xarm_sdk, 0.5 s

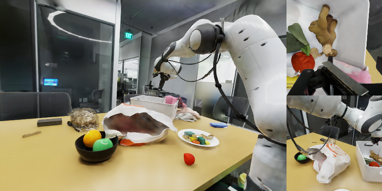R 685 -480 262, 51 -33 -79, 34 -77 54, 74. Camera 94 477 339, 62 -77 -13, -77 -63 8
arm.set_servo_cartesian([685.1, -479.6, 262.2, 145.9, -16.3, 34.5])
arm.set_gripper_position(710)

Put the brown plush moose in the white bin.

arm.set_servo_cartesian([687.6, -481.6, 262.7, 145.8, -15.3, 33.7])
